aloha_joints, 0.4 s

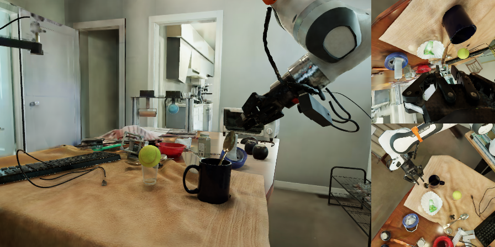R joints -23 57 9 -53 34 84 -101, 698 -41 192, -15 74 -65, -96 5 28, 36. Camera 168 -389 252, 67 74 -10, 74 -67 4
[-0.399, 1.002, 0.153, -0.923, 0.592, 1.466, -1.770, 0.41]

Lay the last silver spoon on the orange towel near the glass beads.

[-0.375, 0.963, 0.141, -1.031, 0.604, 1.535, -1.786, 0.41]
